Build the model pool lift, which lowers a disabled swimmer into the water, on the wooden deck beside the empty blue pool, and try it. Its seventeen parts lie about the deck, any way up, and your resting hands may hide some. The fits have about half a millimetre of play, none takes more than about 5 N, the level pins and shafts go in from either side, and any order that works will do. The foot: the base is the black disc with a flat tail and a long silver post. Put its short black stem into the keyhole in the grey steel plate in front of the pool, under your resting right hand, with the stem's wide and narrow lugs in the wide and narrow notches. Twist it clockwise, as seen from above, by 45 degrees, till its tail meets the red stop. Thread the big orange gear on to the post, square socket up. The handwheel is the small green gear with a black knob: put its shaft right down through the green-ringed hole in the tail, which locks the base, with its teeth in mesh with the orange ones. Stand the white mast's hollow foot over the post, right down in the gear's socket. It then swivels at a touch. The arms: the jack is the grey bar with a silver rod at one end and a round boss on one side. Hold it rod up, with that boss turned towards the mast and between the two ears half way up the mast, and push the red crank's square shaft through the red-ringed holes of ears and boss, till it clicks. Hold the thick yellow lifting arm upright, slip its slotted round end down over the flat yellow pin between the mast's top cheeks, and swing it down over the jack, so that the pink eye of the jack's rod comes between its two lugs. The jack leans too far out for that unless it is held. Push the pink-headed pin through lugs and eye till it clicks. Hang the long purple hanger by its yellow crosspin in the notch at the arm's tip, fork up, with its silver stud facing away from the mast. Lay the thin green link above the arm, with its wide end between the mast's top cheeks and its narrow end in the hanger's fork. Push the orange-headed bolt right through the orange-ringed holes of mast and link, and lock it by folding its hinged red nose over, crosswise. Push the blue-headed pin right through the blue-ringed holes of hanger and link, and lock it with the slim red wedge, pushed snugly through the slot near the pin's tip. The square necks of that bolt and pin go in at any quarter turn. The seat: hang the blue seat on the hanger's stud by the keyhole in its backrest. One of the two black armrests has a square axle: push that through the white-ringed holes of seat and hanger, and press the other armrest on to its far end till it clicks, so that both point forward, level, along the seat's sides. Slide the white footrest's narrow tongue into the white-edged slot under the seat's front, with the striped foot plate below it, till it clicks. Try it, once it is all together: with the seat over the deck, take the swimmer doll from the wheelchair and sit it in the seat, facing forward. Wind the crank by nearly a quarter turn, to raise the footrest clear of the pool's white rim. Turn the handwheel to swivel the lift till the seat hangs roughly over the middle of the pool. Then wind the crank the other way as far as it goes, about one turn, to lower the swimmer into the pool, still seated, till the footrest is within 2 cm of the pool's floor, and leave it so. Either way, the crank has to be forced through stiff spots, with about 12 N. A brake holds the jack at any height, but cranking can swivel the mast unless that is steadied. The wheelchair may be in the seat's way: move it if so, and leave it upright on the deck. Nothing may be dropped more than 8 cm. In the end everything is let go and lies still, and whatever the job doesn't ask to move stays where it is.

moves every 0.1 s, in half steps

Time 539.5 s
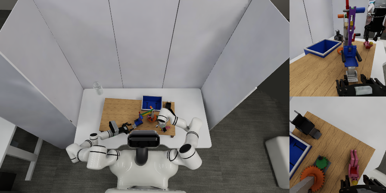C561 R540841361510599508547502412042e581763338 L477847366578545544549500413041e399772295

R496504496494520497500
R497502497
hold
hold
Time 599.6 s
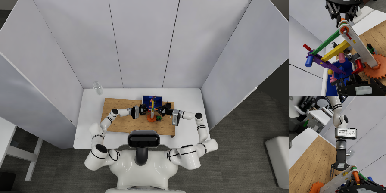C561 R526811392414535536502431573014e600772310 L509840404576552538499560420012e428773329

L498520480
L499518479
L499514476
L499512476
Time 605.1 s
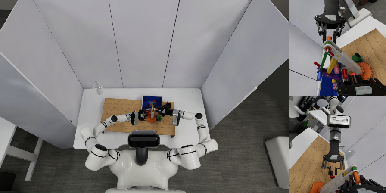C561 R527811391413535536503431573022e601772309 L508835390577553537498559419021e412770322

R546482482 L456470476
R563466471 L435460471
R568454461 L430452466
R558454462 L440456471
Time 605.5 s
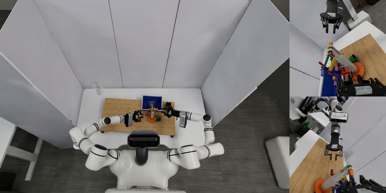C561 R538803385413534536503431572022e607768303 L498826383577552536498559420021e400763318

R548462466 L448466477
R526480481 L472482488
R510496496e499502496 L487496498
Re494508503
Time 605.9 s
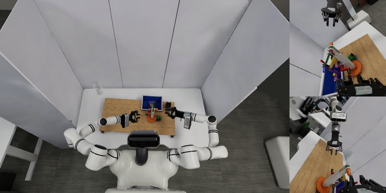C561 R543799382414535536503431572022e610766300 L493823381576553537497559420021e395759315

hold
hold
hold
hold
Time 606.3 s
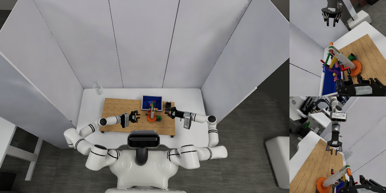C561 R543799382414535536503431572022e609766300 L493823381577553537498559419021e395759314

hold
hold
hold
hold
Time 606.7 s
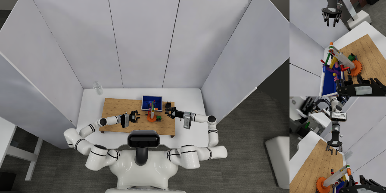C561 R542799382414535536503431573022e609766300 L493823381577553537498559420021e395759314

hold
hold
hold
hold
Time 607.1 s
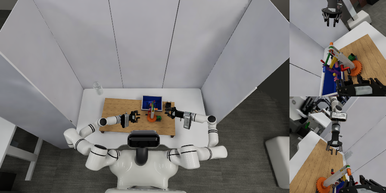C561 R542799382414535536503431573022e609766300 L493823381577553537498559420021e395759314

done
